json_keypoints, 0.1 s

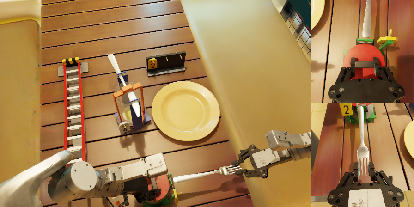R 282 -188 79, -2 87 -49, 100 0 -3, 21. L 279 54 88, 7 -64 -77, -100 -10 -1, 34. Camera 113 78 809, 49 -9 -87, -18 -98 0
{"right": {"points": [284.0, -292.8, 136.9, 261.4, -188.0, 79.2, 302.0, -187.9, 77.9]}, "left": {"points": [270.8, 130.4, 180.4, 252.2, 51.5, 87.9, 305.8, 56.7, 88.4]}}

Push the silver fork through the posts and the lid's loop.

{"right": {"points": [286.9, -284.8, 137.6, 274.4, -180.0, 79.6, 294.4, -179.8, 79.0]}, "left": {"points": [270.8, 130.4, 180.5, 269.2, 53.2, 88.1, 289.1, 55.2, 88.3]}}
